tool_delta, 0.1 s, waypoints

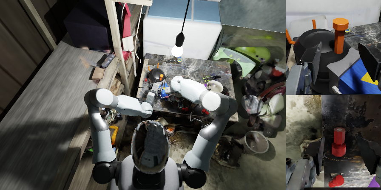R 289 1133 586, 24 97 -3, 11 1 99, 46. L 117 1005 737, 36 18 91, 92 10 -39, 51. Camera 1188, -1 85 52, 100 1 0

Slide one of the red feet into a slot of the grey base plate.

R499500502500500500500 L501500501500501500499
